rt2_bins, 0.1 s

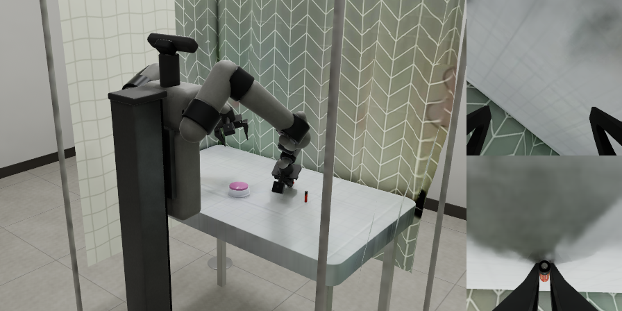R 530 -80 15, 51 12 -85, -23 97 0, 10. L 454 136 168, 27 -15 -95, -60 75 -29, 89. Camera -1063 -1126 824, 72 60 -34, 64 -77 0

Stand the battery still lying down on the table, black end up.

0 128 128 128 128 128 128 240 128 128 128 128 128 128 2
